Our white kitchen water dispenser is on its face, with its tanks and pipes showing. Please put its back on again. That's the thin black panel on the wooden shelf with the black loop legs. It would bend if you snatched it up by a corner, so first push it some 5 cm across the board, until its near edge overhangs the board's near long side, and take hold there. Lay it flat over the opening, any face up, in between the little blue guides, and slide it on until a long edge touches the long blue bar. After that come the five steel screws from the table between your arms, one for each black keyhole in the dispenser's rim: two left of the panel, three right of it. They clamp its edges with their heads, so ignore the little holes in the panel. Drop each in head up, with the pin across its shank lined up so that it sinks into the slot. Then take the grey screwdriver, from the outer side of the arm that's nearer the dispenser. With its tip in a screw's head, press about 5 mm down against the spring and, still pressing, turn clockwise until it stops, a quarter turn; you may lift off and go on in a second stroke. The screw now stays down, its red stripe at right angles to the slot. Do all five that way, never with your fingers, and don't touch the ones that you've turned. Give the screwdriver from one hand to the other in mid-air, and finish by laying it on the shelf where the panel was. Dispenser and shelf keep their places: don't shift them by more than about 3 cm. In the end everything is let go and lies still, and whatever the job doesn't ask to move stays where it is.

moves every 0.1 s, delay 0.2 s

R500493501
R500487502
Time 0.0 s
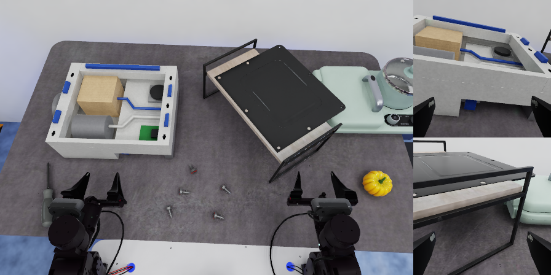C563 R578675314504515599600493497088 L432674314512515598597480491088

R501471506499499500500
R501459511499498500500
R502451521498495500500
R502450528496493500500
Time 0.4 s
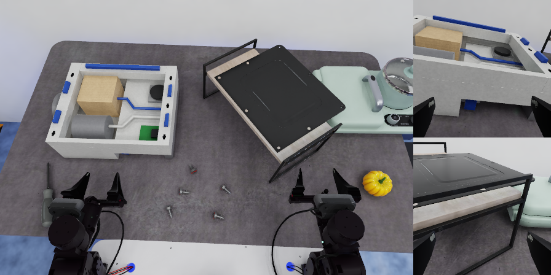C563 R578666316503518598600493498088 L432674314512515598597480491088

R502457538494491500500
R502465544492489501500
R503478551490488502500
R503484555489487503500
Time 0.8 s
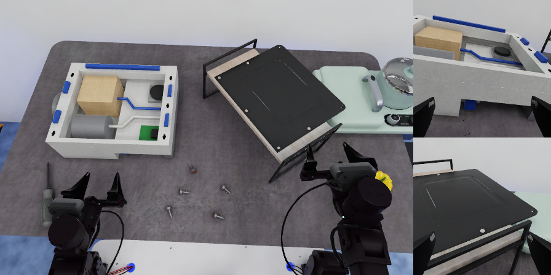C563 R579650329494526596600495508088 L432674314512515598597480491088

R504494559488486504500
R505500561488485505500
R505506562489485507500
R504509562488486509500
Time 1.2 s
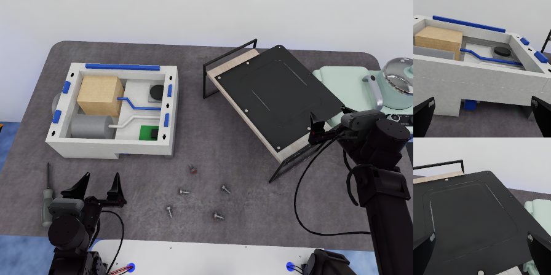C563 R581645352476539589597503525088 L432674314512515598597480491088

R504512562489487510500
R504516560489487511500
R504519556490488511500
R504520553491489512500
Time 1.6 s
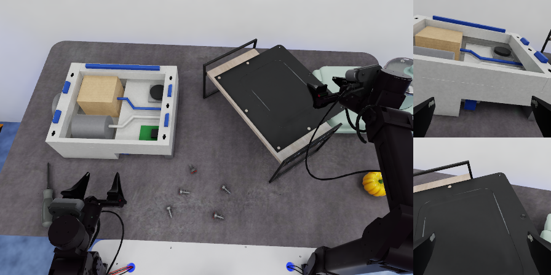C563 R583648377457546578590519539088 L432674314512515598597480491088

R504520547492490512500
R504520541492492511500
R503519531493494510500
R502517524494495508500
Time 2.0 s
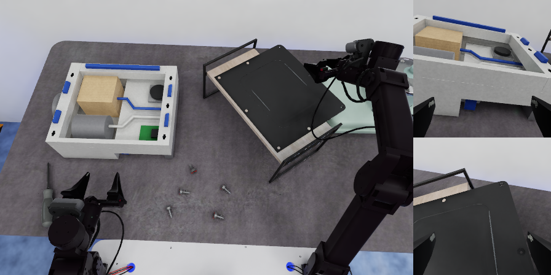C563 R584654397442545568582534547088 L432674314512515598597480491088

R501513515496496506500
R502512508496498504500
R501509504497499503500
R501508501498499502500
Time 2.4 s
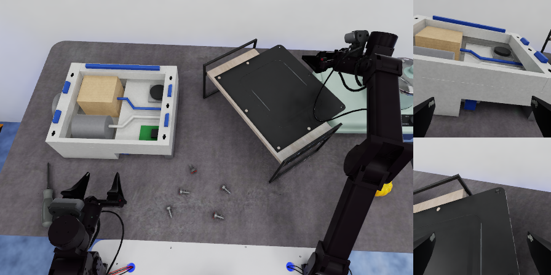C563 R584657404436544564577541549088 L432674314512515598597480491088

R502508500
R502508500
R502508501
R502508501
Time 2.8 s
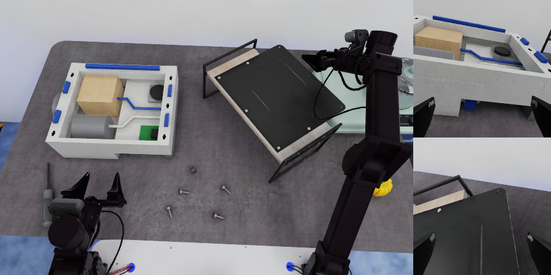C563 R584657404436543563576542549088 L432674314512515598597480491088

R501507500
R501503500
hold
hold
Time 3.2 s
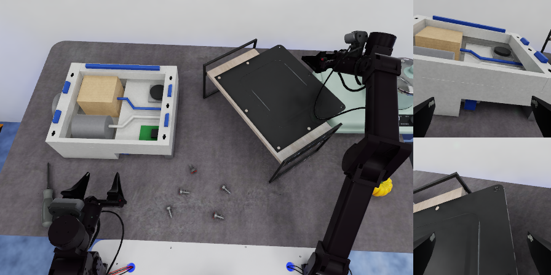C563 R585659405435544562576543549088 L432674314512515598597480491088

hold
hold
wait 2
R500503500 L501493500500500499460
R500506500 L501485501500500499460
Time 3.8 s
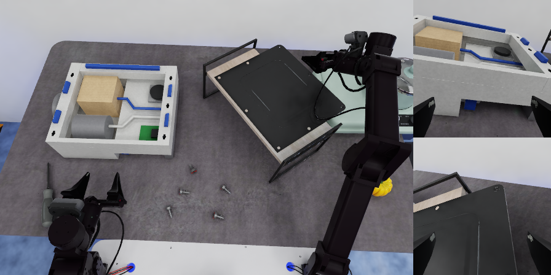C563 R585659405435544562576543549088 L432674314512515598597480491088

R499512500498500499500 L504468503500501496464
R498514500498499498500 L507456505500502493483
R496519498497499497500 L515445511500503487493
R493524497496499497500 L521443516499504482500
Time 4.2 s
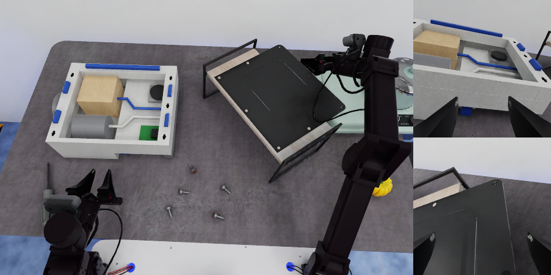C563 R585662404435545561576544549088 L433664315514515598596476490041

R490520495497499497500 L528449524498505477500
R488510495 L534455530497505474500
R487501494 L542468534496506472500
R486497494 L546474536496506471500
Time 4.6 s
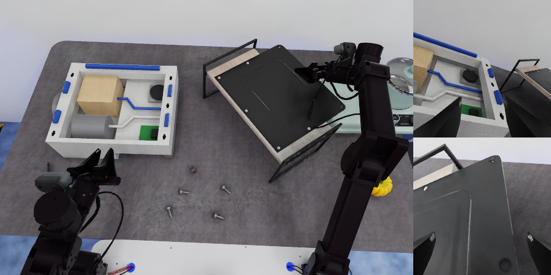C563 R581671402434549557575545547088 L444645323525514596586451484039

R486496494 L550487536495506472500
R486496494 L553493535495506473500
R484496492 L555503532494506474500
R482495491 L555508528494506475500
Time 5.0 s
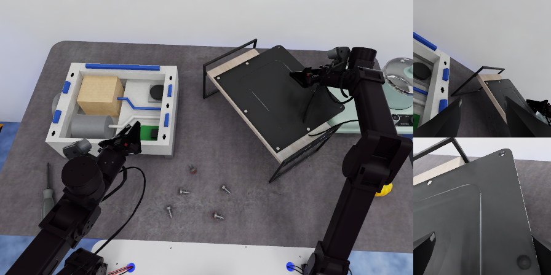C563 R577672399436550558577543548088 L464641337538511592563425483039

R483495492 L555516523494506477500
R483495492 L555520520494505478500
R485494493 L555525515493505479500
R486494494 L553529512493505480500
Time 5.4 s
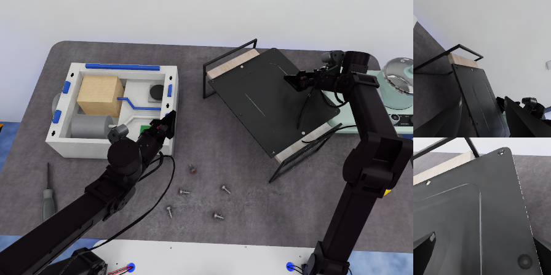C563 R572672396436550558577543548088 L486649346548508587539409487039

R489494496 L551534507493505481500
R491494497 L550537503493505482500
R494494498 L544536500493505484500
R495494499 L539534498494504485500
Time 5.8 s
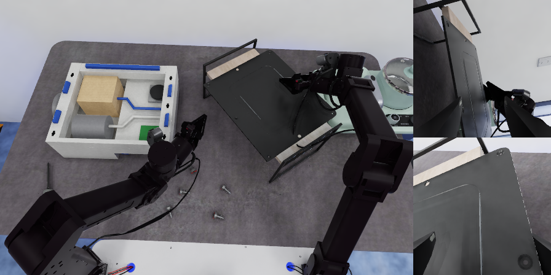C563 R569672394436550558577543548088 L506663349556506582517402495039

R496494500 L527526498496502489500
R496494500 L518519498497502493500
R496494500 L507508501499500497500
R496494500 L502505501
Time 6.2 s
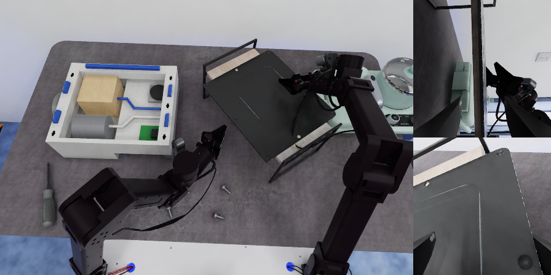C563 R569672394436550558577543547088 L518673347561502579502400501039

R497495500 L500504501
R499496500 L500505501
L500505500
L500506500
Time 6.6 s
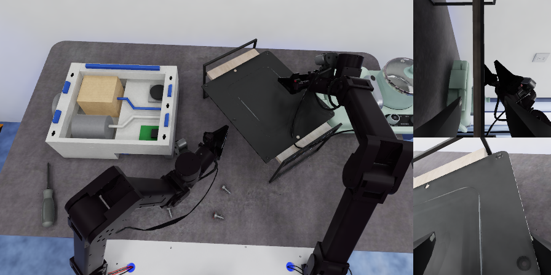C563 R568671394436550558577543548088 L518673347561501579501400501039

L500505500
L499503500
hold
hold
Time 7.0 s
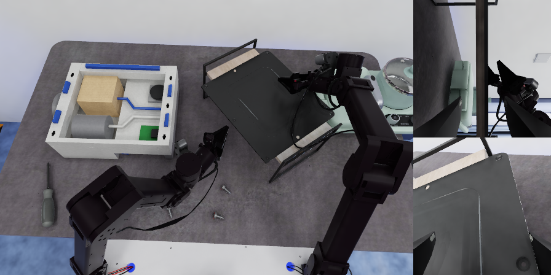C563 R568671394436550558577543548088 L518674348560502580501400501039

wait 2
R502499501 L503500501
R504499503 L507500501500499500500
R508493505 L515500503500498500500
R512491507 L520501505499497500500
R512486504499500499500 L520502508
R512482501499500498500 L519503511
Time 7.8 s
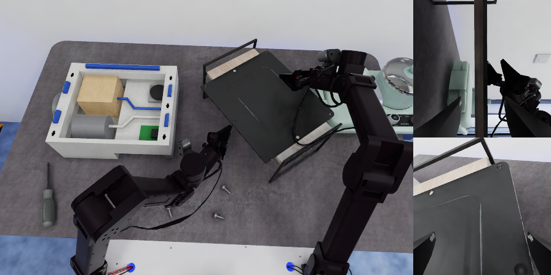C563 R569665396434547559575542550088 L523674349559501581501400501039

R508475492504498496500 L515503511
R507471484509496494500 L512503508
R506467476515493491500 L507503504499500500462
R506463472519491489500 L503503501499500500462
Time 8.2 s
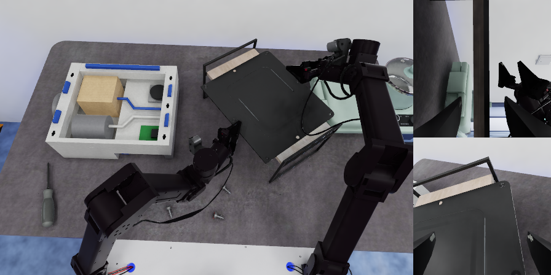C563 R571655393433545559575537556088 L529674352558502582501400501039

R505464473520491489500 L501502500499500500475
R505467475519492490500 L501506500498501502495
R504478482514495492500 L501508500498501502500
R504487488509497494500 L501508500498500502500
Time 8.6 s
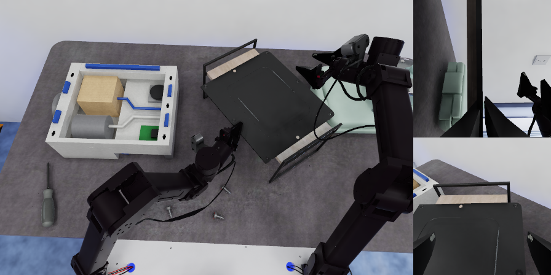C563 R572639383430537562569512571088 L530673353558499582500400500003

R504498496504499496500 L500506500
R505504500 L500505500
R505506501 L501502500499501500499
R504506501 L500498500
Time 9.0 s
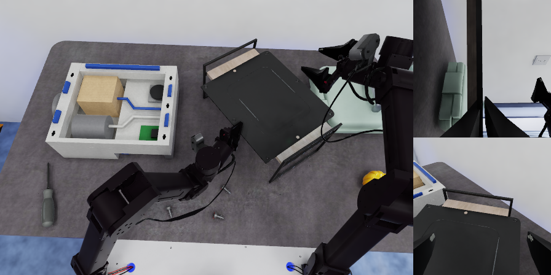C563 R572634380429533562567502575088 L530672353558500582500400500003

R504506501498502500500 L499489499501500498499
R504506501497502500500 L499482499502500497499
R504504501 L497470498502500497498
R503503501 L496460497502500496498
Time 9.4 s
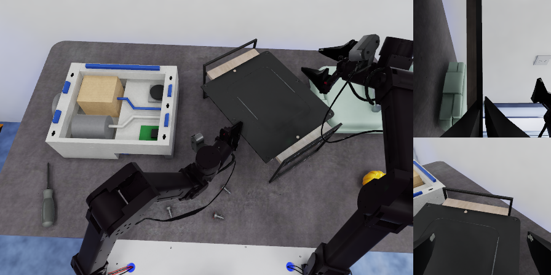C563 R573635380429534562567502574088 L530672353558501582501400501003

R502502501 L495452496503500495499
R501502501 L494447497504500493499
L496448498506500492499
L497450499507500491499
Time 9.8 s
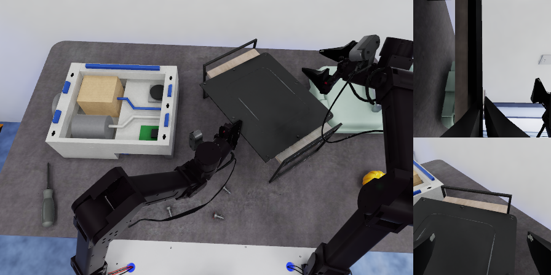C563 R573635380430535563568503574088 L528667351558508581506400506003

L499454500508500490499
L499458501509500489499
L500459502509499489499
L500459502509499489499
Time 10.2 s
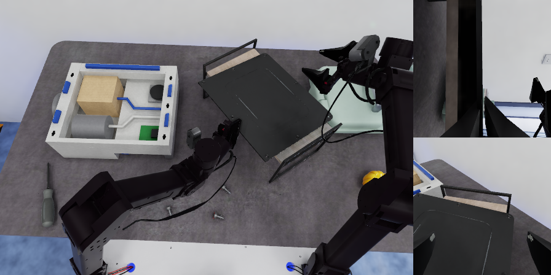C563 R573635380430535563568503574088 L527665351558511581508401507003

L500459501509499489499
L499459501509499489499
L499463501508499489499
L500472500507500491499
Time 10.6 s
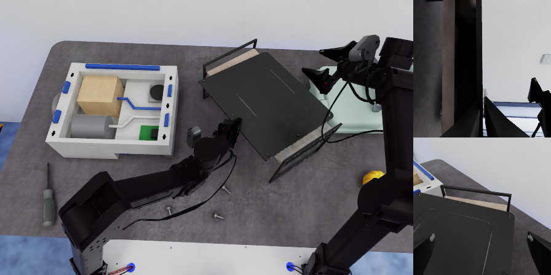C563 R573635380430535563568503574088 L527661351558508581506400505003

L500484500504500495499
L500494500
hold
hold
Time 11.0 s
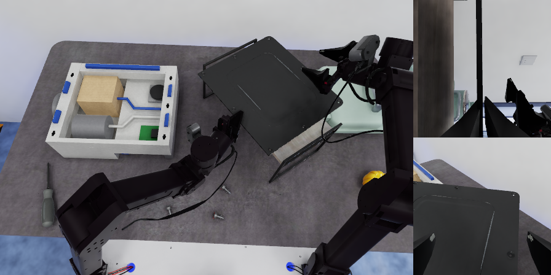C563 R573635380430535563568503574088 L528655351558499582499400500003

hold
L497495499
L493491498500498500499
L480487497500494500499
L469487496499491500499
L475494498499492501499
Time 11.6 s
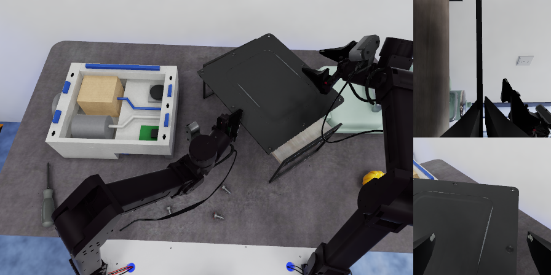C563 R573635380430535563568503574088 L525650350556497582497400498003

L473498499498491501499
L468501496498491502499
L462500494498489502499
L458500496499487501499
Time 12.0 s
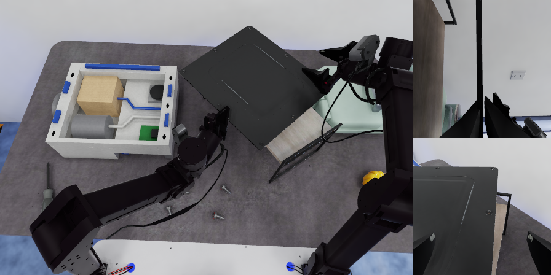C563 R573635380430535563568503574088 L514647348547498588498400499003

L458503496498487501498
L459507495498488502499
L473506497498492502499
L473507497498492502499
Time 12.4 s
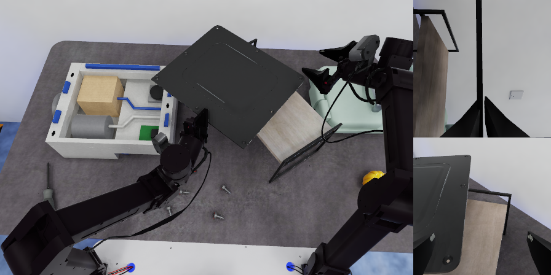C563 R573635380430535563568503574088 L499645346533498594498400499003

L469509495498491502499
L462511493498489502499
L471509497498491502498
L471509497499491502499
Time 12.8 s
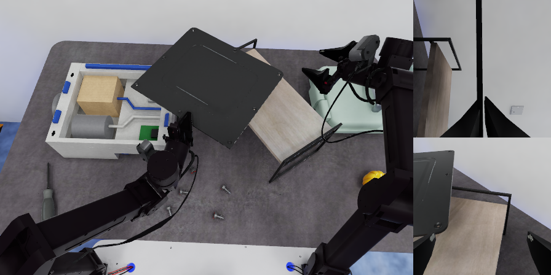C563 R573635380430535563568503574088 L488646344523499597498400499003

L469511495498491502499
L462513494498489502499
L471510497498491502499
L471512496498491501499
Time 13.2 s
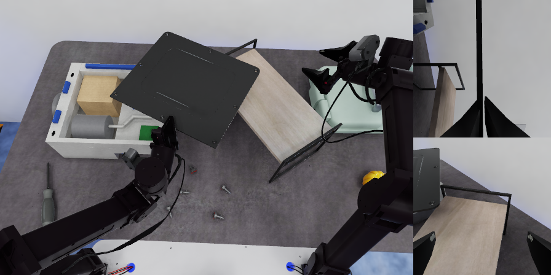C563 R573635380430535563568503574088 L476648342512499599499400499003

L470514494498492502499
L463516493498490502499
L472512496499491501499
L472512496499491501499
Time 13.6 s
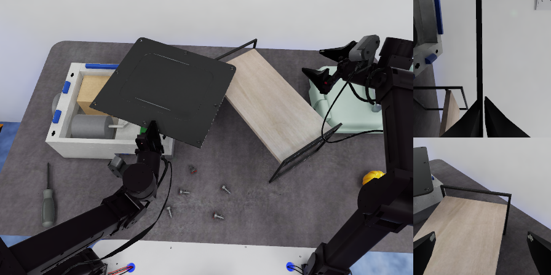C563 R573635380430535563568503574088 L465651341500500600499400500003

L470515495498492501498
L464518494498490502499
L474515496498492502499
L476517496498492502499
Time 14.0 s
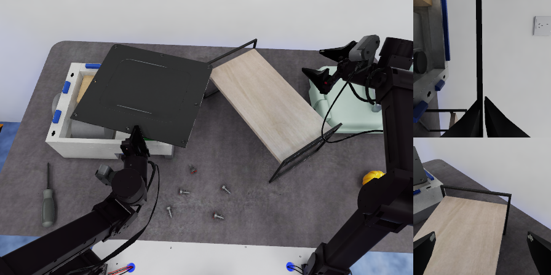C563 R573635380430535563568503574088 L453654339489500599499400500003

L474520495498493501498
L470523494498492502499
L477518495498493502499
L484516497499495501498
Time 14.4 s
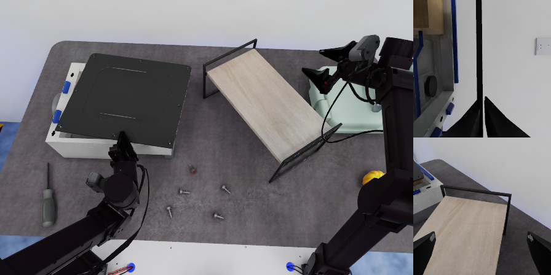C563 R573635380430535563568503574088 L443660337479500598500400500003

L487517498498497501498
L488518497497497502499
L490516497498497501499
L492513498498498501499
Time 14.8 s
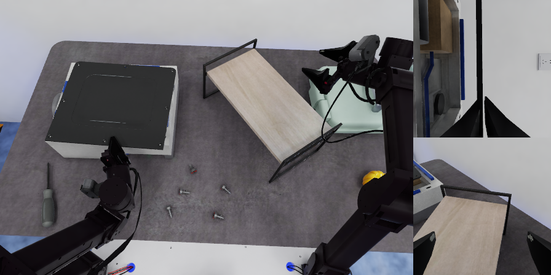C563 R573635380430535563568503574088 L437664336473500596500400500003

L493511498
L494512498498498501498
L495514498
L495514498
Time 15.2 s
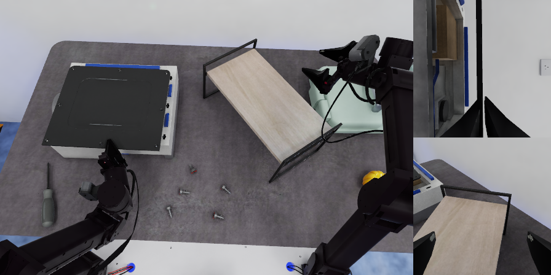C563 R573635380430535563568503574088 L435666336470500596500400500003

L495512498
L497509499
L499507499
L500506499
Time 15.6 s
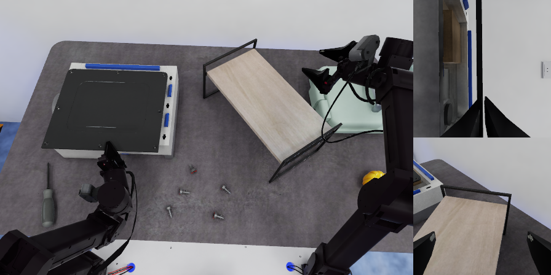C563 R573635380430535563568503574088 L434668335469500595500400500003

L500507499
L500507499497500502499
L500507499
L500506499
L500505499
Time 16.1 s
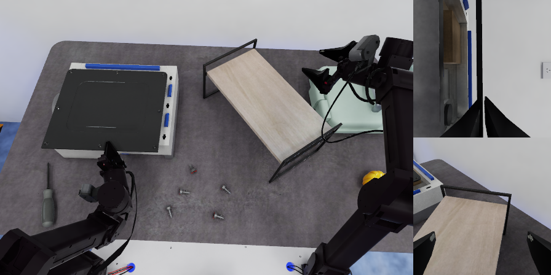C563 R573635380430535563568503574088 L434669335469500595500400500003

L500503499
hold
hold
hold
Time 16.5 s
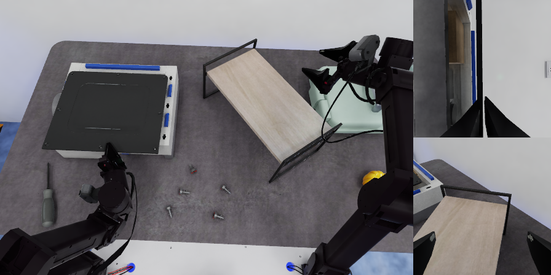C563 R573635380430535563568503574088 L434670335470502595501400502003

hold
L499502501
L499503502
L498506503501499500499
L498507503
L498510502
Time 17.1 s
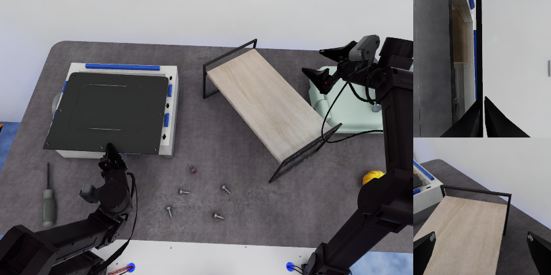C563 R573635380430535563568503574088 L434672336470503595502400503003

L498510501
L498510500
L499509500
L499506499501499499540
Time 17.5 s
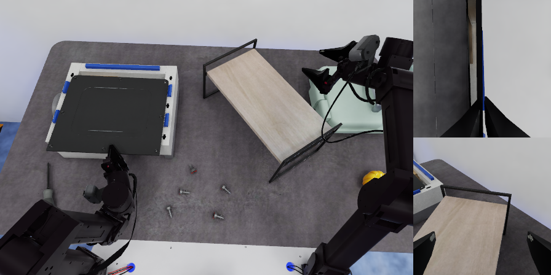C563 R573635380430535563568503574088 L434677336469502595501400502003

L499505499500499500540
L498506498498499501540
L498509498495500502540
L498514496490500503540
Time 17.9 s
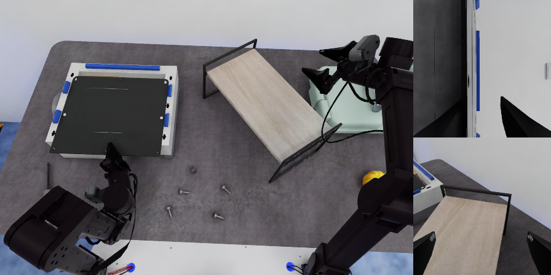C563 R573635380430535563568503574088 L434676337469498595498400497045

L498518495487500503528
L498522492483500503512
L499523491481500504500
L498523490480500504500
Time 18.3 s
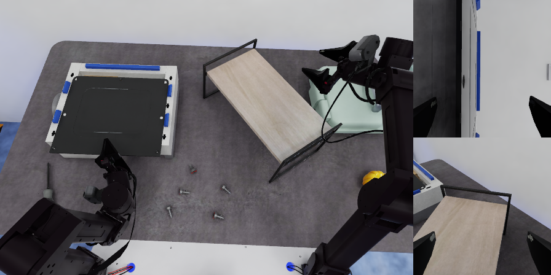C563 R573635380430535563568503574088 L434676335469504595498400503087

L497523489479499504500
L497521488479499504500
L496520488480499505500
L496519487480499505500
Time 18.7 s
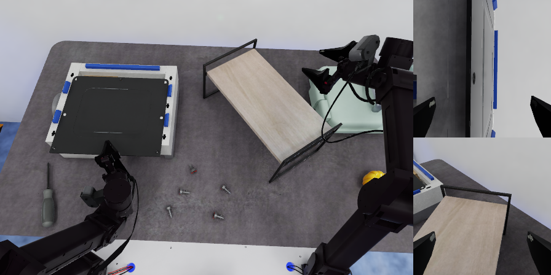C563 R573635380430535563568503573088 L434678333470519593498402520087

L496518487480500504500
L496516486480500503500
L495517485480500504500
L493514481476503503500
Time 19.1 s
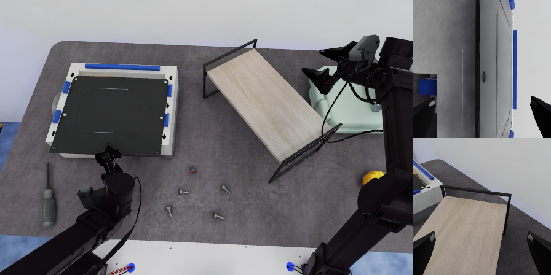C563 R573635380430535563568503573088 L434679330470535589500407536087

L490512477472506501500
L487510469468511497500
L486512462464515494500
L488512462464516491500
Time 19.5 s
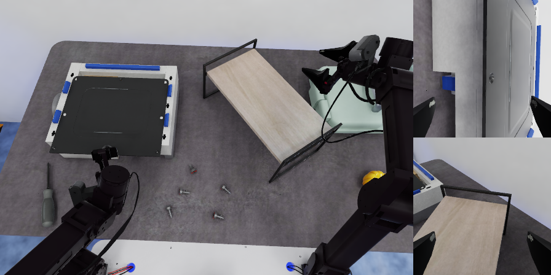C563 R573635380430535563568503573088 L432678325477556579500419558087

L492512465466516489500
L496512476465511491460
L499512485464507494460
L500514493468504498460
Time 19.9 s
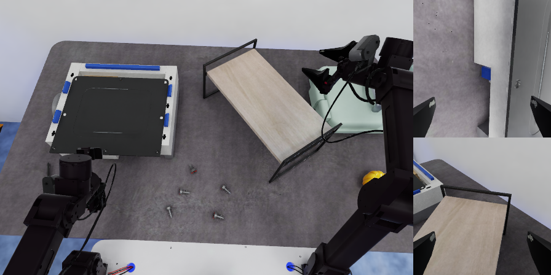C563 R573635380430535563568503573088 L428678317498583556501445583075

L500515495473501500476
L499514495482500501488
L499512494489500501500
L499508491493500501500
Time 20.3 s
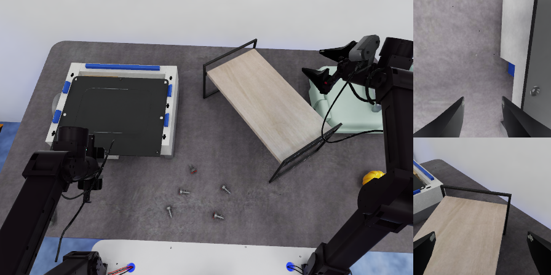C563 R573635380430535563568503573088 L428681320502595530504470595032

L498506490494500501500
L498504490494499501500
L498504490494499501500
L498505490494499501500
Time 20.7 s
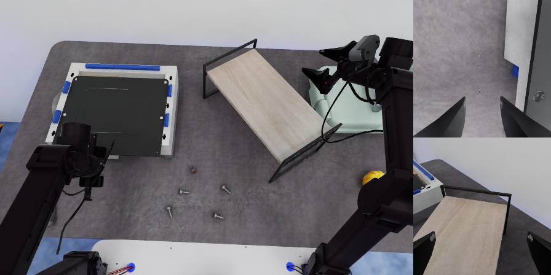C563 R573635380430535563568503573088 L429682320502596529504471596032

L498506489494499501500
L498504491496499501500
L498502495
L499502497
